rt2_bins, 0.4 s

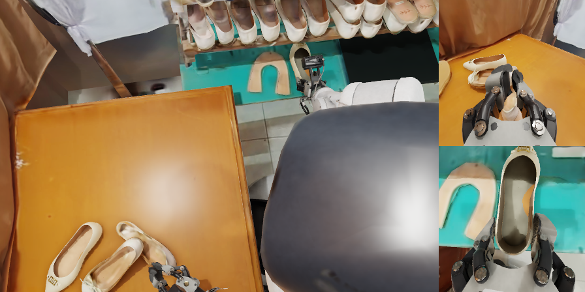R 63 -595 -92, 34 -69 -64, -90 -43 -1, 59. L 344 160 196, 95 -31 -9, -31 -95 0, 0. Camera 218 31 1030, 7 -24 -97, -96 -28 0

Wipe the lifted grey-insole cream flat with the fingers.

0 129 126 128 127 128 128 214 128 128 128 128 128 128 255
